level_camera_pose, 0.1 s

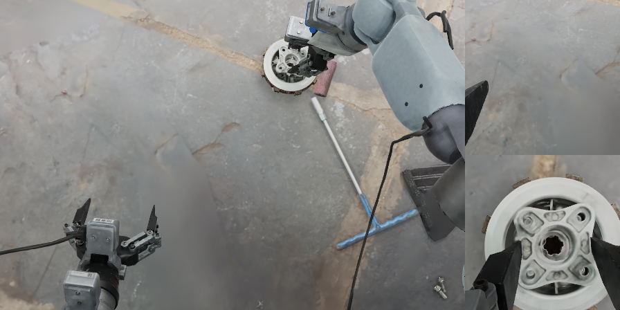R 119 1278 453, -40 92 7, 18 0 98, 48. L -175 1092 149, 9 59 80, 99 -2 -10, 101. Camera 1333, 0 98 20, 100 0 0
R530819363460592507518500598048 L456773287509559580599498490101

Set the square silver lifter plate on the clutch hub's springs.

R530819363460591507518500598012
